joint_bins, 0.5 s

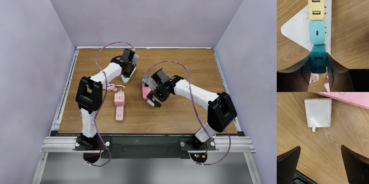R joints 39 92 68 -46 -4 -13, 249 -94 83, 18 26 -95, 80 -60 -1, 78. L joints -27 115 92 -33 -10 8, 452 118 88, 56 -10 -82, -46 -87 -20, 25. Camera -155 34 940, 48 0 -88, 0 -100 0

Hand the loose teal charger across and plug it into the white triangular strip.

128 128 128 128 128 128 247 128 128 128 128 128 128 0
